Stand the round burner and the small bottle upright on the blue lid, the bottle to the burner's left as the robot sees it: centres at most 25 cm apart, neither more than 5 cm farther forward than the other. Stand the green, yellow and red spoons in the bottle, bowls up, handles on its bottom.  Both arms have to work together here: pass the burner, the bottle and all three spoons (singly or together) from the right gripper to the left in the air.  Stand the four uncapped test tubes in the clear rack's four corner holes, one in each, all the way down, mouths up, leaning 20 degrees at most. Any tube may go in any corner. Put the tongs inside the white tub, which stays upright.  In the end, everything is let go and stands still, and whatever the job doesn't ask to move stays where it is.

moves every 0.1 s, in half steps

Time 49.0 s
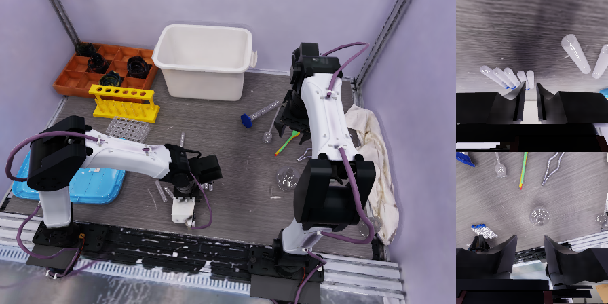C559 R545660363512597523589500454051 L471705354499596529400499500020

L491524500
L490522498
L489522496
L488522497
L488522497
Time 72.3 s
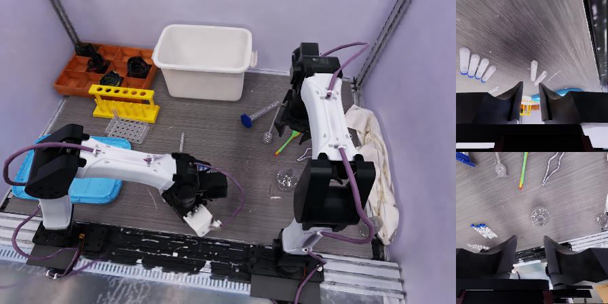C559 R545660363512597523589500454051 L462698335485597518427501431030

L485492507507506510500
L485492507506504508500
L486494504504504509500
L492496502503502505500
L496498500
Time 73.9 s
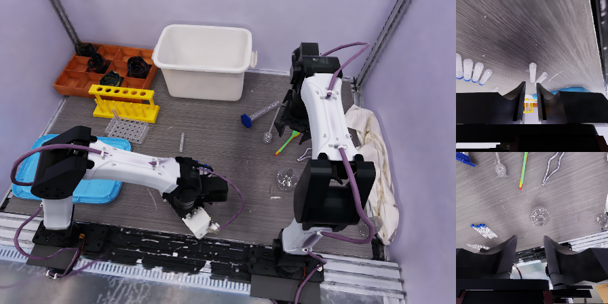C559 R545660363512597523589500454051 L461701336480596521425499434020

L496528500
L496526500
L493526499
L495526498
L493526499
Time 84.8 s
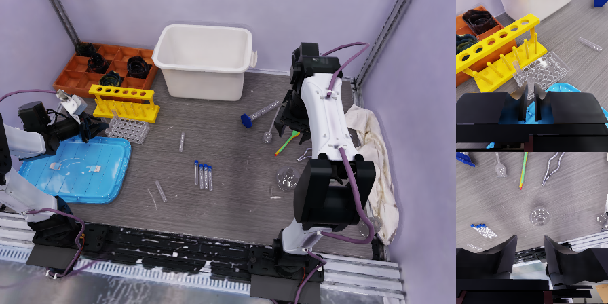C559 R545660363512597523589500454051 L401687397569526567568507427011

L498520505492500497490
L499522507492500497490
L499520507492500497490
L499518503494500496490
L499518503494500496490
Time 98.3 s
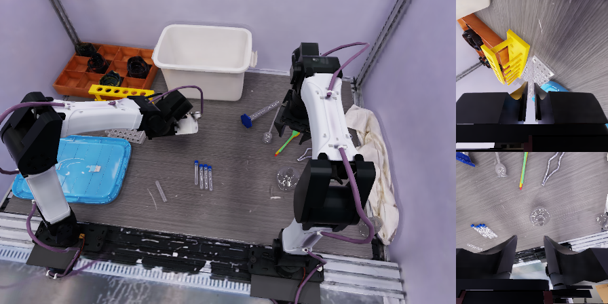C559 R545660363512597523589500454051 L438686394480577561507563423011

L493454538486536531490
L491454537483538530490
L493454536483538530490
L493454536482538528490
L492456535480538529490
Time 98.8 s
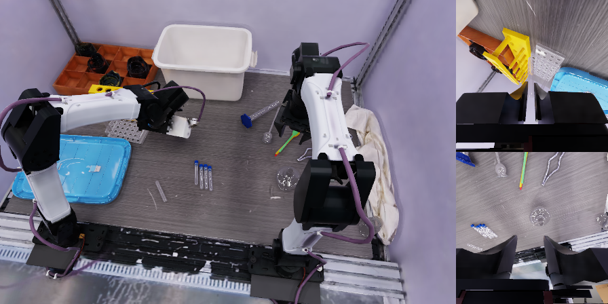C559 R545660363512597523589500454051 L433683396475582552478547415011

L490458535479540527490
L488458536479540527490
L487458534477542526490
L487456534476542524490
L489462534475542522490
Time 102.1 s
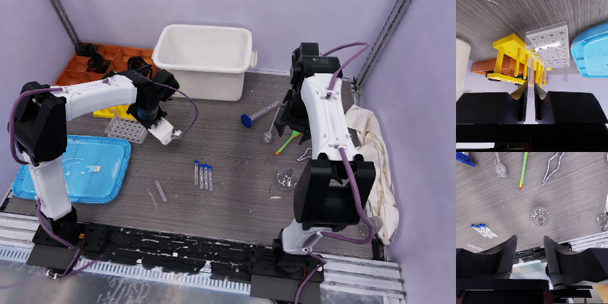C559 R545660363512597523589500454051 L426684403470588537436510424011

L498512501
L497514499495500503490
L497512499
L497514499495500503490
L498514501
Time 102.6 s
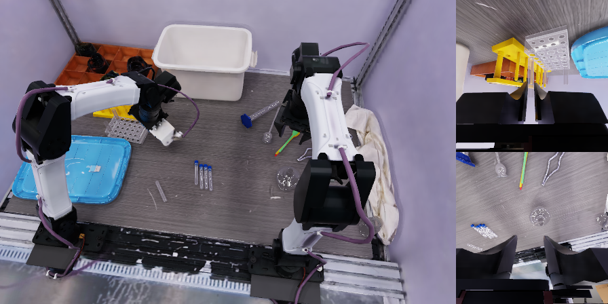C559 R545660363512597523589500454051 L426686403468588536436508424011

L498514501495500503490
L498514501
L498510501
L497506499
L497504499
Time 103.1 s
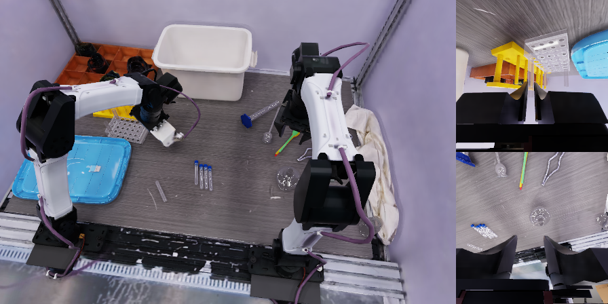C559 R545660363512597523589500454051 L426688403467588535436506424011

hold
hold
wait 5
L502506499498500501490
L502512499496500502490
L503520501495500503490
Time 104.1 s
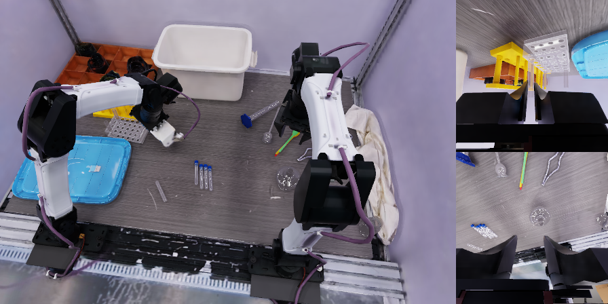C559 R545660363512597523589500454051 L426688404467588534436505423011

L502524499493500503490
L501526497493500503490
L502520499495500503490
L502516499495500503490
L503516501
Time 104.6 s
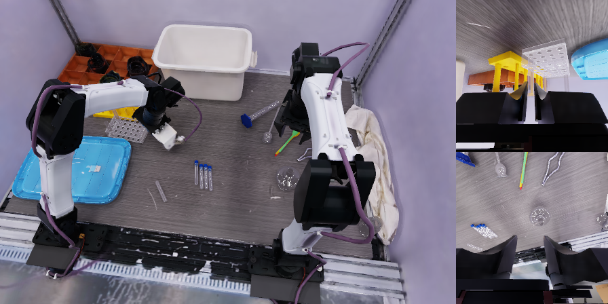C559 R545660363512597523589500454051 L426693404464588531436501423011

L502514499
L501510497
L501504497
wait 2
L501502497497500499521
L501502497498500501522
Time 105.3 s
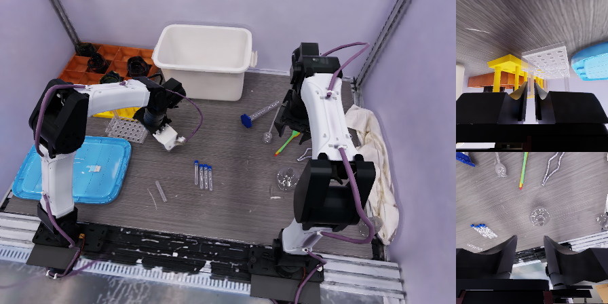C559 R545660363512597523589500454051 L426694404464588530436500423021

L501502497498500501520
hold
hold
hold
hold
L502484499503500497500
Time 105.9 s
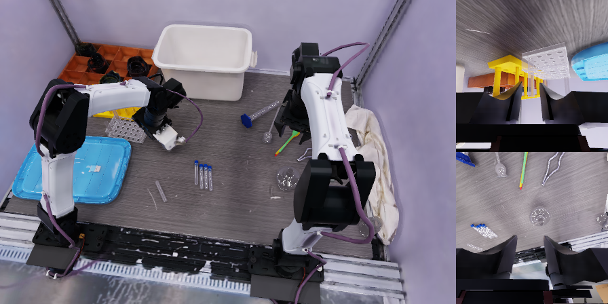C559 R545660363512597523589500454051 L427694404464588530436500423032

L503472501506500495500
L505446497513500490500
L509420496519502485500
L518424467516506482500
L527442439511512482500
L530474416502516486500
L538504405497518488500
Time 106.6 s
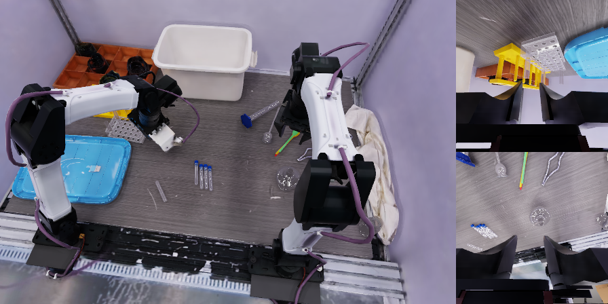C559 R545660363512597523589500454051 L429685396472589535431507428032

L539516407495516489500
L538516410497514488500
L529506434499508489500
L529504434500508487500
L529506429499508487500
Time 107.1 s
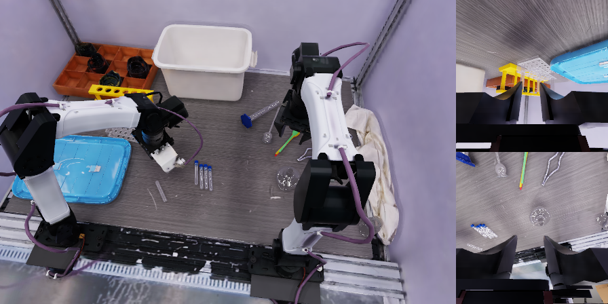C559 R545660363512597523589500454051 L435689382477592533425505435032

L531514413497510488500
L526510428498508490500
L524510427496506491500
L523512426496506491500
L525514411494508492500
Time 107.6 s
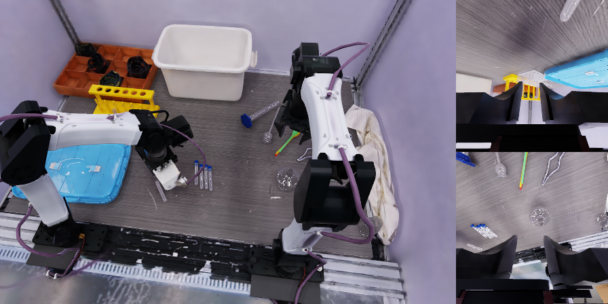C559 R545660363512597523589500454051 L441692369481593531419504441032

L520510425495508494500
L519510425495506494500
L513512423494506496500
L513516413492506497500
L511512422494506496500
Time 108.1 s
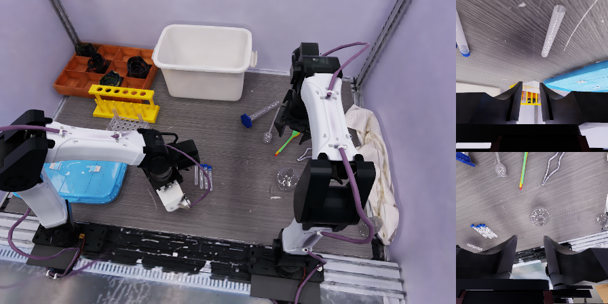C559 R545660363512597523589500454051 L447694355485595529414503448032

L504510432495504498500
L498510444495500498500
L497508446496502500500
L496508449
L492510458496500502500
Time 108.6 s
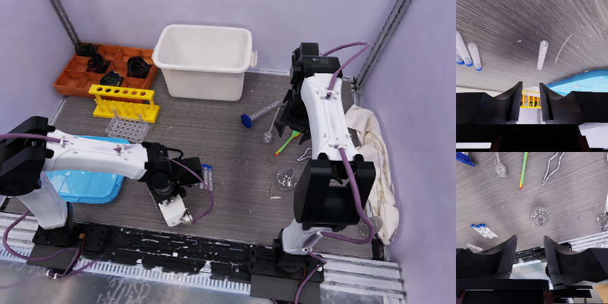C559 R545660363512597523589500454051 L451696346488595528412503452032

L488510464495500503500
L488510468
L486512469
L488512468495500504500
L488512468
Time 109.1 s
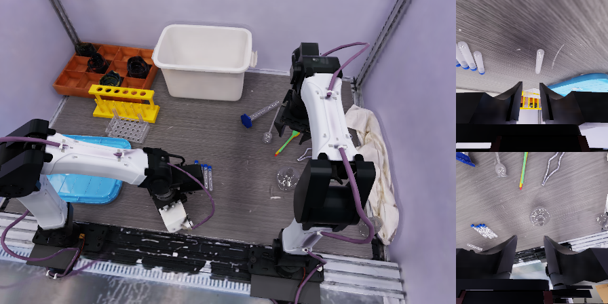C559 R545660363512597523589500454051 L452696343489596527412503453032

L486512474
L484512479
L484512485
L483512488
L483512488
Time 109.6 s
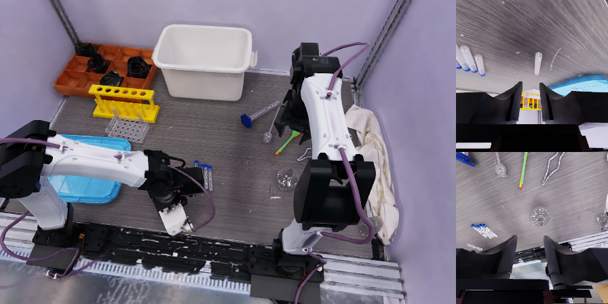C559 R545660363512597523589500454051 L452696341488596526412502453032

L483510488
L484510490
L488506492
L494504496
hold
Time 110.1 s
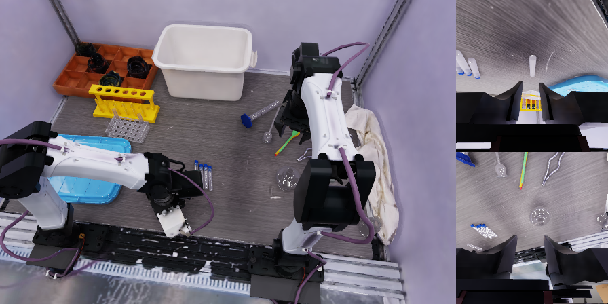C559 R545660363512597523589500454051 L450697340486596525412500452032

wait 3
L499510498
L499522498
L499532498500502500500
L506536499
L513532500501502493500
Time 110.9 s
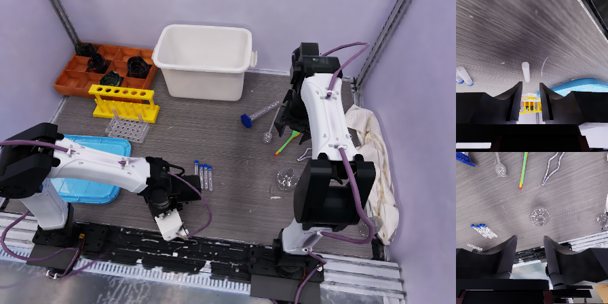C559 R545660363512597523589500454051 L447702339483595524412497452032

L516526501501502493500
L519522502500502491500
L519520502501502493500
L517522503501502493500
L515522504502502495500
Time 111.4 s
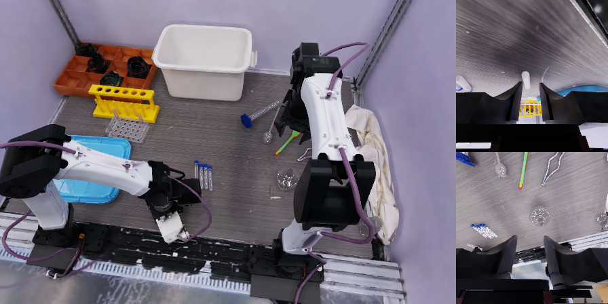C559 R545660363512597523589500454051 L448706339484596525412497452032

L515518504502502495500
L515512504502502495500
L515506504501502493500
L515504504502502495500
L512502503
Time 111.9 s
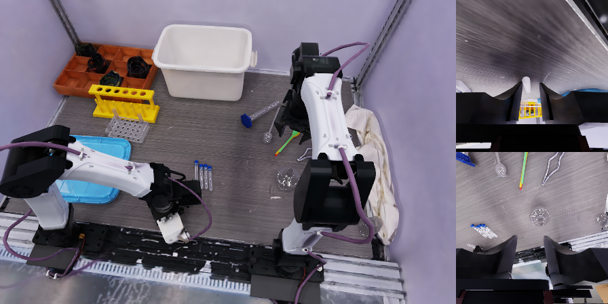C559 R545660363512597523589500454051 L448707339485596525412498453032

L512502503
L511500504
L508500503
L505500502
hold
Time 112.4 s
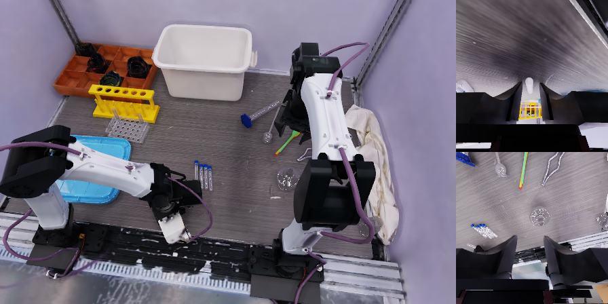C559 R545660363512597523589500454051 L449708339486596525412500453032

hold
hold
L503500501500500500468
L503500501500500500468
L503500501499500498479
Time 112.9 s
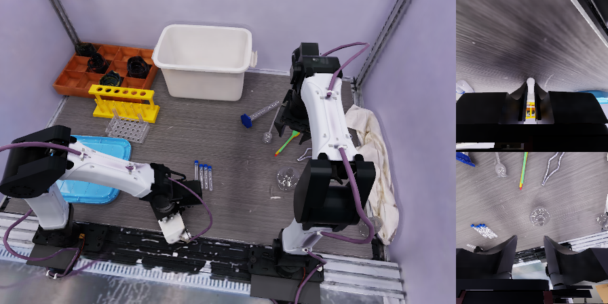C559 R545660363512597523589500454051 L449708339486596525412500453011

L503500501499500498490
L503500501499500498490
L503498501499500498490
R501506497498506505500 L505488502499500494490
R501510493495514509500 L510476502501500488490
R501520488492524517500 L518456505503498479490
R501528482489534523500 L525434506504498470490
R500538476482542528500 L522424514502488462490
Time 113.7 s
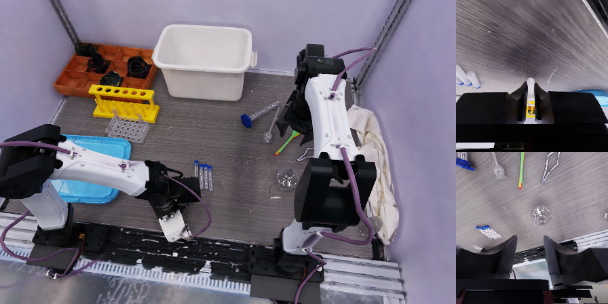C559 R546661362509597521584504446051 L452703339494596526412507453011

R496542473481544531500 L514426520498480457490
R493542475479546532500 L499446527490470459490
R490542474478546534500 L484464532485462463490
R488540475480546533500 L475478531481458464490
R487540473478546534500 L475484527481456464490
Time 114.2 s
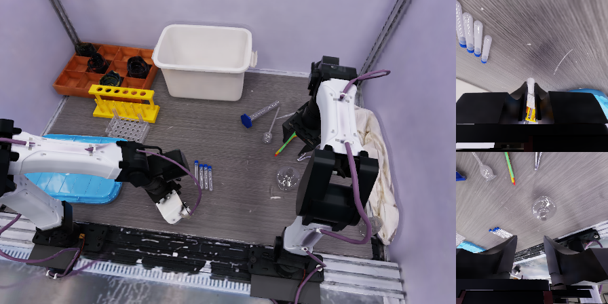C559 R547667358498599512565510424051 L451694345511597522424522439011

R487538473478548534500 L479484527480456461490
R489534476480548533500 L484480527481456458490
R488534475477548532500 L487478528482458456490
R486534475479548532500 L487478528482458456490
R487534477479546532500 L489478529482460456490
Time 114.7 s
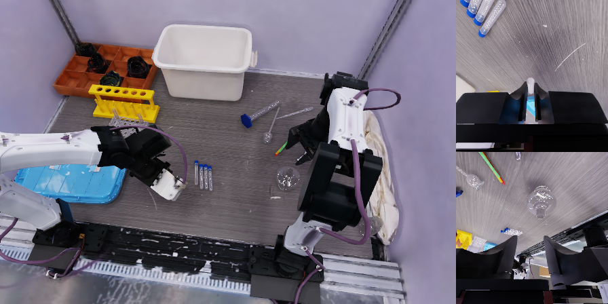C559 R548673354485599505539510408051 L446692352525595518448529419011

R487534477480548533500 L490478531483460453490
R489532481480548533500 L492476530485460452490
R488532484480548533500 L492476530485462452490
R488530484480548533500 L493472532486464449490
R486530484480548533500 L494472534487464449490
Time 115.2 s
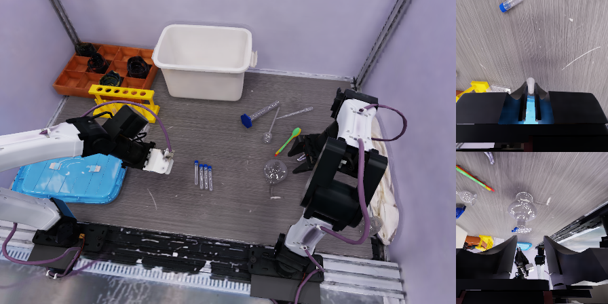C559 R548678350471596501511505401051 L441689359542589518477530407011

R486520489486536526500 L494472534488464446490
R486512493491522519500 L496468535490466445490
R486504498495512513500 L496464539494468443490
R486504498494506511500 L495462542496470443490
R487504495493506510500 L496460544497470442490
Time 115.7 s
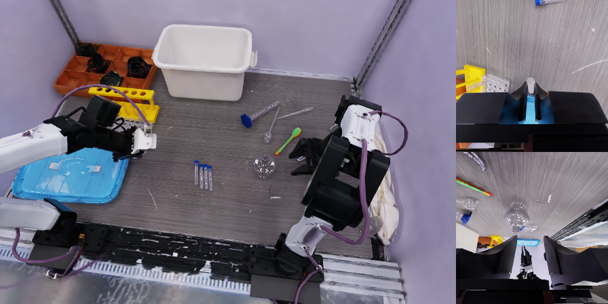C559 R548680350466594503499502400051 L435687367558577526507527404011

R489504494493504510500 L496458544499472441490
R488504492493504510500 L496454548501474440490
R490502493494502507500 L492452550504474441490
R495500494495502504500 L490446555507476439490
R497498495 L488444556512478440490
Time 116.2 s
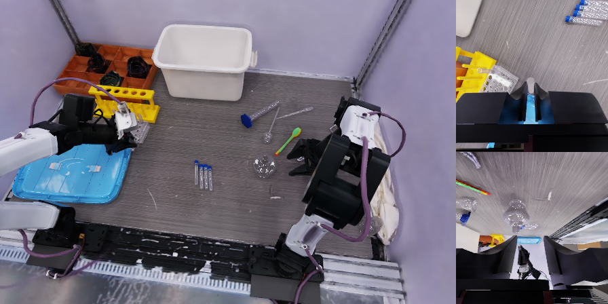C559 R546681350463593501498501400051 L430684376570560539534519408011

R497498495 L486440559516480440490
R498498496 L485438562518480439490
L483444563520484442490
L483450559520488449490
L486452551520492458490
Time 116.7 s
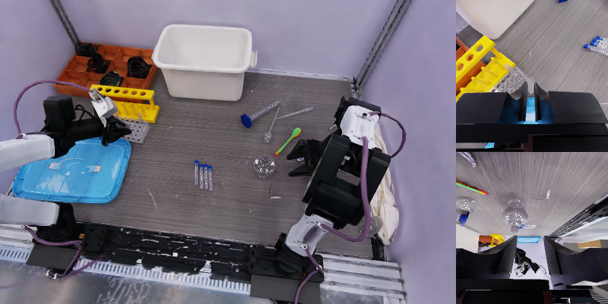C559 R546680349462592500497499400051 L424680387576536554554511416011

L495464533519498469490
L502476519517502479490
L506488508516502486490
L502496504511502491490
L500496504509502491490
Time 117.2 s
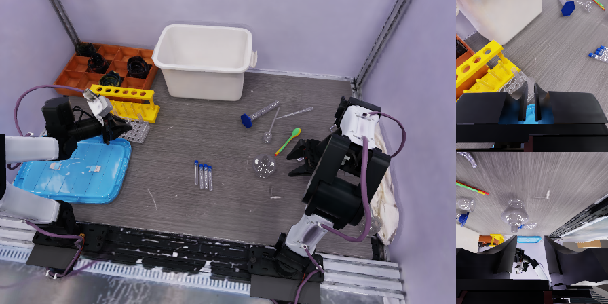C559 R546680349462592500497499400051 L423681390578527556556510418011

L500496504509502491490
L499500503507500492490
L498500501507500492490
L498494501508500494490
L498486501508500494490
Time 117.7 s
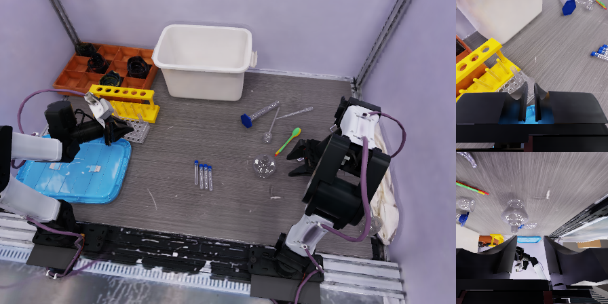C559 R546680349462592500497499400051 L424683391579525557556510418011

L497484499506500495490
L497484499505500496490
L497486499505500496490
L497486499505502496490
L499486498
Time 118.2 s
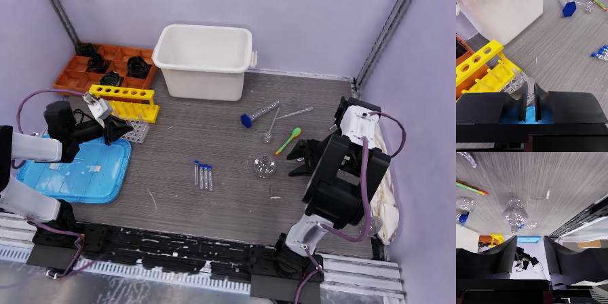C559 R546680349462592500497499400051 L423683391579523557556511418011

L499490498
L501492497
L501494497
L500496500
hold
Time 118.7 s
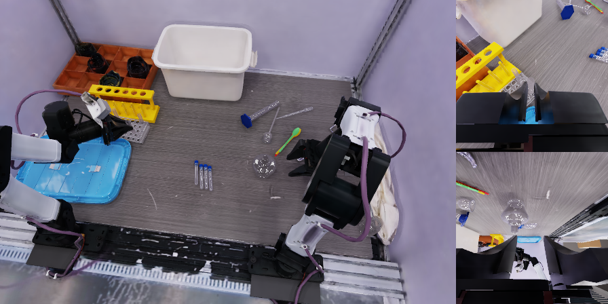C559 R546680349462592500497499400051 L423682391580522556555511417011

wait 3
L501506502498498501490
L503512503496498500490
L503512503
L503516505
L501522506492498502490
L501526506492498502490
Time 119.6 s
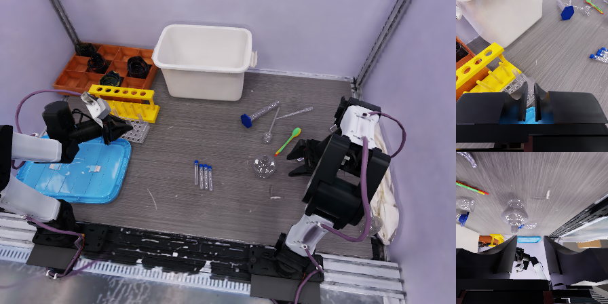C559 R546680349462592500497499400051 L423682391580521556556511418011

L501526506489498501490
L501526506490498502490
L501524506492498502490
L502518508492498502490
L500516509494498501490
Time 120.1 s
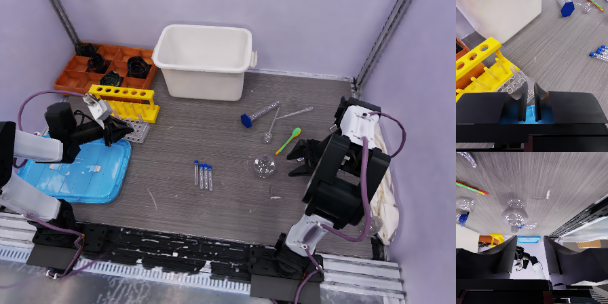C559 R546680349462592500497499400051 L423684391580523556556508417011

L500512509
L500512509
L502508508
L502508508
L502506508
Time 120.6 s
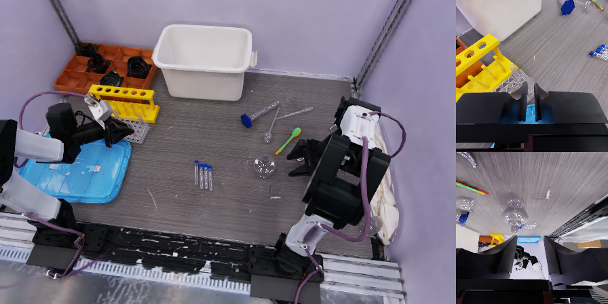C559 R546680349462592500497499400051 L423686391580524555556506417011

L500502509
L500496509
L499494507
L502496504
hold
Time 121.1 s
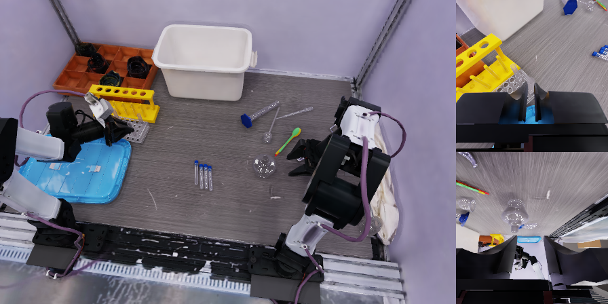C559 R546680349462592500497499400051 L423686392579524556557506418011

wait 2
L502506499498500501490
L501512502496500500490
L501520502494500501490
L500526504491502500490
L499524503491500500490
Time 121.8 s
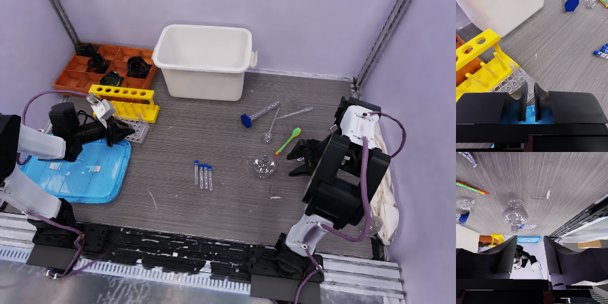C559 R546680349462592500497499400051 L423689393579527556557504418011

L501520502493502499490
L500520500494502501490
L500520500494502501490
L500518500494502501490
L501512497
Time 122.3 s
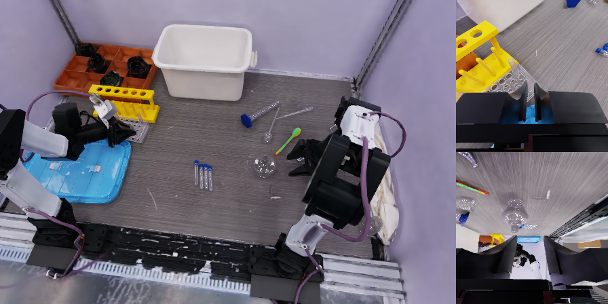C559 R546680349462592500497499400051 L423692393579529555557501418011

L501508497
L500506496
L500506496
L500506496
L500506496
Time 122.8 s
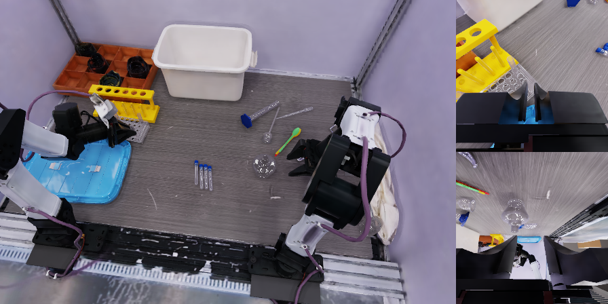C559 R546680349462592500497499400051 L423692393579529554557500418011

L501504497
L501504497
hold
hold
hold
